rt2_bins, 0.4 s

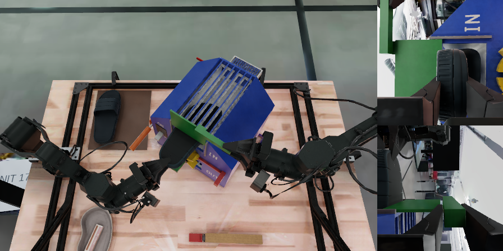R -55 -88 387, 29 96 0, 1 -1 100, 16. L -54 63 270, 55 -82 14, 11 -9 -99, 18. Camera -299 -2 1020, 43 1 -90, 1 -100 -1

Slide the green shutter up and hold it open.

0 128 128 128 128 128 128 240 141 118 128 127 127 130 243
